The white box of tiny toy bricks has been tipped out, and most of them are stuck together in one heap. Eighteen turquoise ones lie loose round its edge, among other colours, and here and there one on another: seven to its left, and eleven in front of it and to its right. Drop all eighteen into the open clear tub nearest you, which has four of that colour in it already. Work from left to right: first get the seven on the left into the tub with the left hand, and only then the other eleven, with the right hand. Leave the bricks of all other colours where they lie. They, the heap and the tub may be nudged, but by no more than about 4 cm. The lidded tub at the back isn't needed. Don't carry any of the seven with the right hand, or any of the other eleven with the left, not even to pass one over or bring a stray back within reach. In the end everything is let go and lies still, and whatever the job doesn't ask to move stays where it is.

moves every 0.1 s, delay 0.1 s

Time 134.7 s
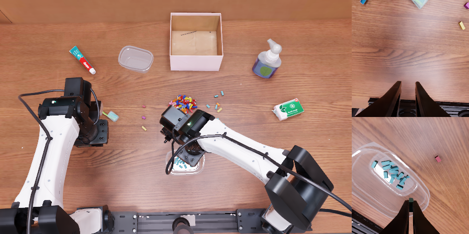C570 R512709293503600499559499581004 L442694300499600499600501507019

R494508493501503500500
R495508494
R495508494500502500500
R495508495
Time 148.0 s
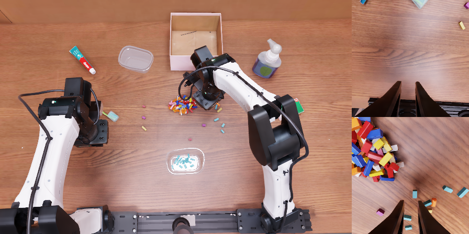C570 R526718340500600502573499568016 L442694300499600499600501507019

R504517498496505498500
R501513497497503499500
R500510497497502499500
R500508498
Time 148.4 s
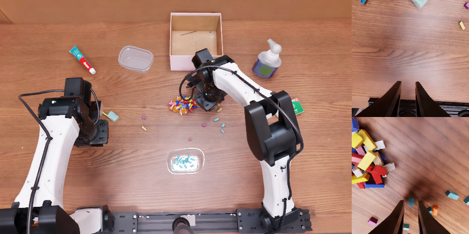C570 R528723340502600498575500566016 L442694300499600499600501507019

R500508497
R500504498499502499495
R500502499499502500495
R500502499499501500495
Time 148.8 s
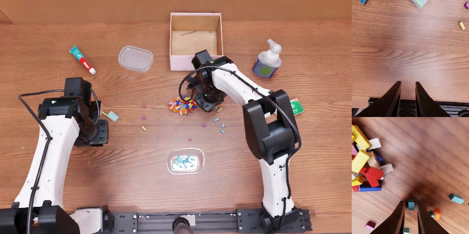C570 R528725339502600497575500566013 L442694300499600499600501507019

R499502498499501500495
R499502498499501500495
R499502498
R499502498
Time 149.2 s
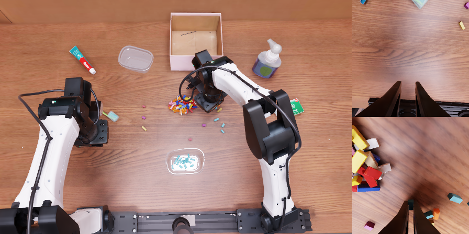C570 R528725339503600497576500565005 L442694300499600499600501507019

R499502498
R499502498
R498495500501500500507
R498489502502500501500
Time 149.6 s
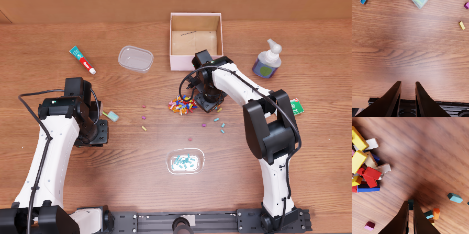C570 R528725339503600497576500565005 L442694300499600499600501507019

R498481503504500502500
R498474504505500502500
R499463502506500503500
R500453500507500503500
R498455504508500504500
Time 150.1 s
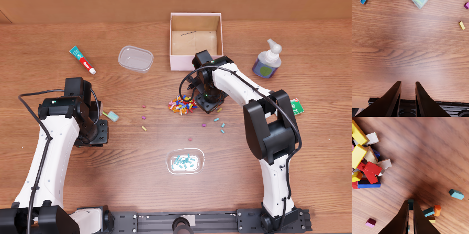C570 R529724338503600496576500565005 L442694300499600499600501507019

R497464505508500504500
R497475504506500503500
R498479503505499502500
R498479503505499502500
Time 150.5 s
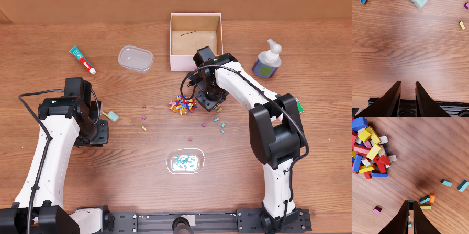C570 R528719339502600499576499564005 L442694300499600499600501507019

R498479503505499502500
R499481503504500502500
R499487502503500501500
R499495501
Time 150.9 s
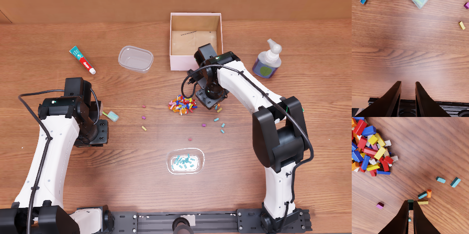C570 R528714339500600503576498564005 L442694300499600499600501507019

hold
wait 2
R496493489500493500500
R492485478499487499500
R487482466499483499500
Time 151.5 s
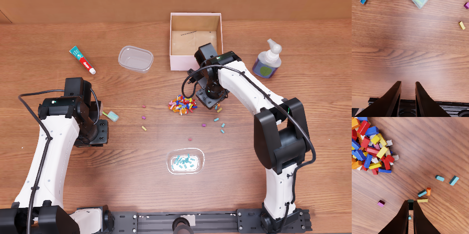C570 R528713338500600503576498566005 L442694300499600499600501507019

R482483462500481500500
R485489463500483499500
R486493462499483499500
R487496461498483498500
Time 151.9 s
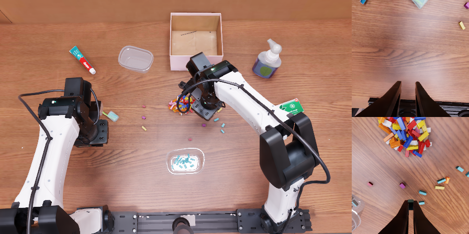C570 R523706326500600503564498577005 L442694300499600499600501507019

R487497463498484498500
R487499462499484499500
R487501460499484499500
R488502462499485499500
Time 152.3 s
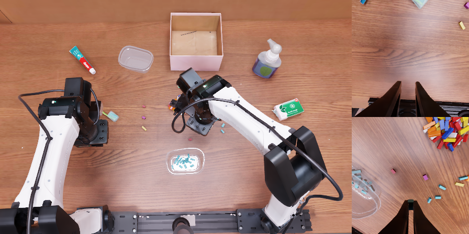C570 R519704313500600502551498586005 L442694300499600499600501507019

R486505463499485499500
R486508465499485499500
R487510467499486499500
R491508478500490500500
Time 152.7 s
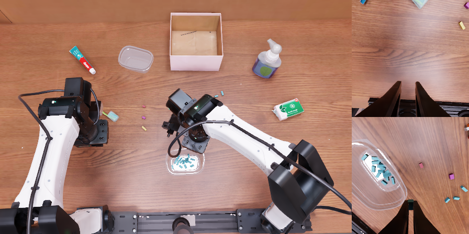C570 R515705300502600500537499593005 L442694300499600499600501507019

R493510484500491500500
R494513487500492500500
R495515486499491499500
R496513487499492499500
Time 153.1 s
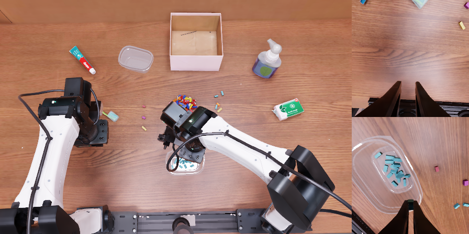C570 R513708295501600501529499596005 L442694300499600499600501507019

R496511490499493500500
R496510491500494500500
R496510492500494500500
R496510491499494500500
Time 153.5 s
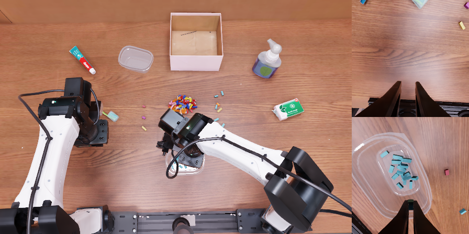C570 R512710292502600500525499597005 L442694300499600499600501507019

R497509492499494500500
R497508493499495500500
R497506495499496500514
R498505496499496500512
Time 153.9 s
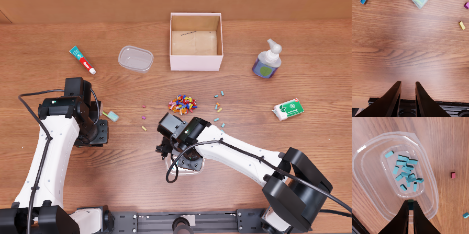C570 R512712290502600500522499598008 L442694300499600499600501507019

R498505497499497500506
R498505497499497500500
R498505497
R499505497
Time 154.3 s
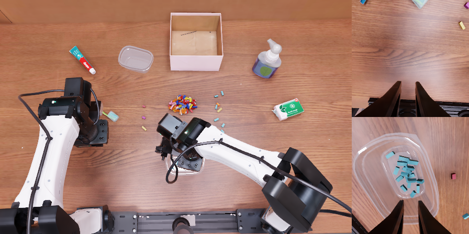C570 R511712290501600500521499598017 L442694300499600499600501507019

R500504497
R500503498
R500503499
R500502499
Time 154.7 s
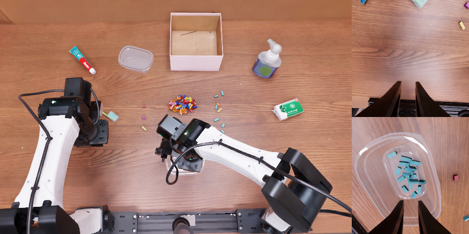C570 R511712290501600500519500598017 L442694300499600499600501507019

R500502499
R500502500
R500502500
R500502500
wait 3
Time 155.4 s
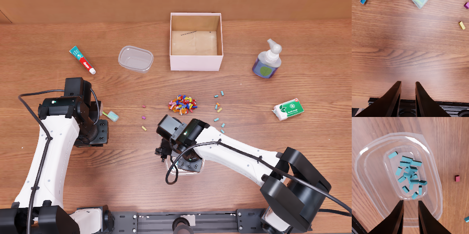C570 R511713290502600499519500598017 L442694300499600499600501507019

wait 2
R502491504501494500500
R504482507501487500500
R509474519501482501500
R511469531502480503500
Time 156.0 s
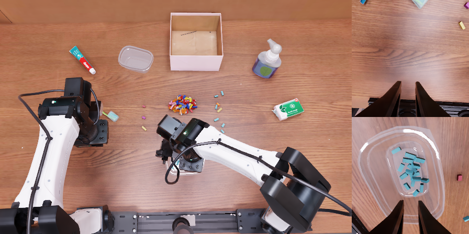C570 R512712289504600498512502599017 L442694300499600499600501507019

R510474531503484503500
R512481532503483503500
R517487534502483502500
R519490536502484502500
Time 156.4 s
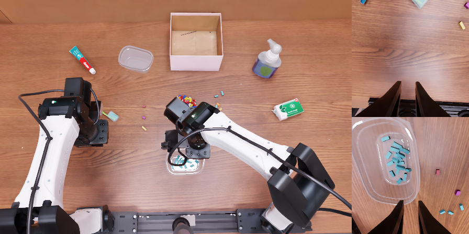C570 R517706298502600498497502600017 L442694300499600499600501507019

R520496537501482501500
R521502536501481500500
R520503534501482500500
R520506534501482500500
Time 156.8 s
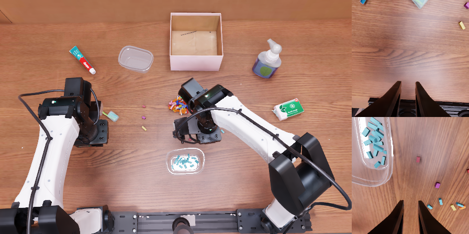C570 R524707309501600498483502599017 L442694300499600499600501507019

R518508535502482501500
R517509535502483501500
R512505524502487500500
R509505521503488501500
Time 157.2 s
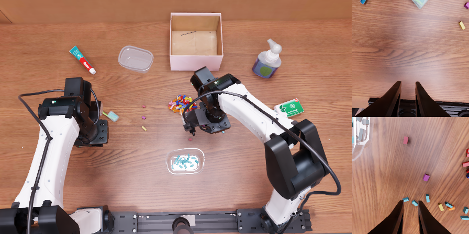C570 R530711318501600497469503595017 L442694300499600499600501507019

R508505519504490501500
R509507518504491501500
R510507514503493500500
R510507510502494500500
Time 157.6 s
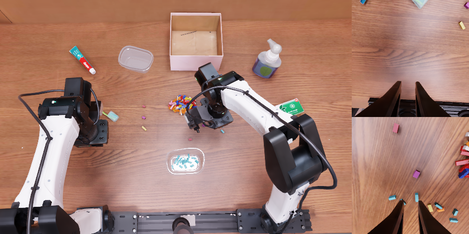C570 R531713323499600501459499591017 L442694300499600499600501507019

R510508507501495499500
R511509505500496499500
R511509505500496499500
R511509505500497499500
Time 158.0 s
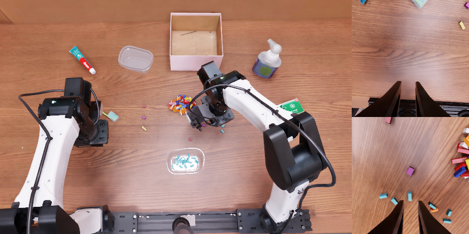C570 R532715326498600503455496589017 L442694300499600499600501507019

R510507503
R508505501
R507504500
R507503500
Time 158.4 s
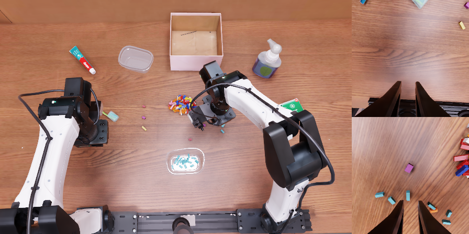C570 R533716327498600503453496588017 L442694300499600499600501507019

R506503500
R507503500
R505502500
R504502500
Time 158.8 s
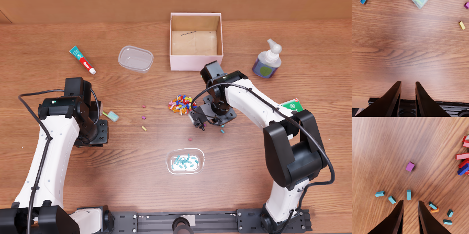C570 R534717327498600503453496588017 L442694300499600499600501507019

hold
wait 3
R502507503
R505513505499502499500
R505516501496502499500
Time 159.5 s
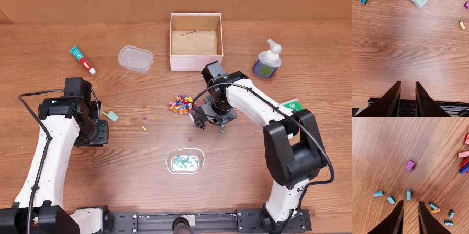C570 R535718328498600503453496588017 L442694300499600499600501507019

R504515497495501498500
R501511497497500499500
R500509498497500499500
R500507498
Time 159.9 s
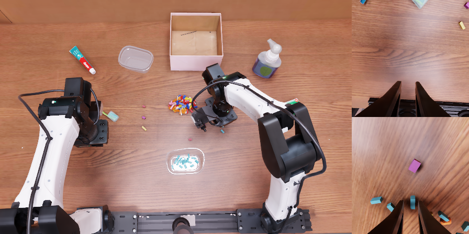C570 R536724327500600498454502589017 L442694300499600499600501507019

R500506498
R499502500499500500495
R499502500499500500495
R499502499499500500494
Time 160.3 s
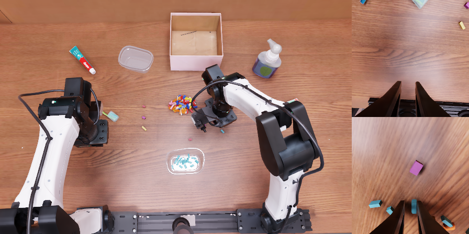C570 R536725327500600497454503589014 L442694300499600499600501507019

R500502499499500500495
R500502499499500499495
R500502499
hold
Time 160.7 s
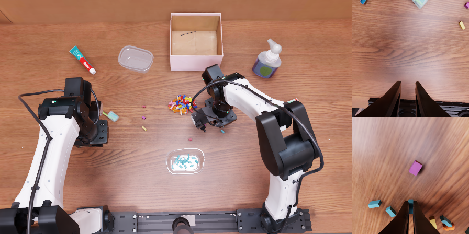C570 R536725327500600497454503589004 L442694300499600498600501507019

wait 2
R498495502502500501500
R498489504504500502500
R498481503505500502500
R498473503506500502500
R499463501507500503500
R500453500508500504500
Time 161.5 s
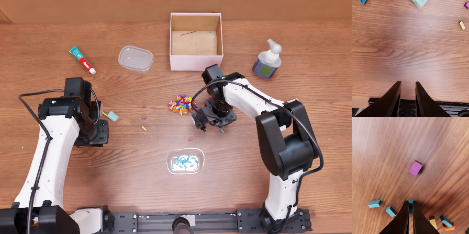C570 R537724327501600497454503589004 L442694300499600498600501507019

R498457502509500504500
R498468504508500503500
R498478503506500502500
R498482502505500502500
